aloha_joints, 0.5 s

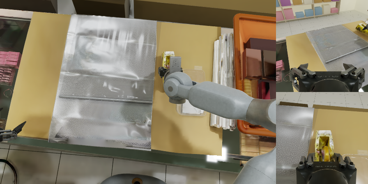R joints -148 -61 89 98 138 -6 51, 612 -98 64, 60 4 -80, 8 -100 1, 55. L joints 142 -53 -114 -123 -52 35 52, 301 454 223, 75 -31 -58, -39 -92 -1, 102. Camera 103 -9 1155, 33 3 -94, 10 -100 0
[2.480, -0.921, -1.983, -2.138, -0.912, 0.607, 0.904, 1.00, -2.587, -1.059, 1.556, 1.704, 2.400, -0.112, 0.882, 0.54]

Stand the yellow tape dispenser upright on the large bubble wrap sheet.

[2.480, -0.921, -1.983, -2.138, -0.912, 0.607, 0.904, 1.00, -2.564, -1.050, 1.572, 1.719, 2.405, -0.115, 0.891, 0.13]
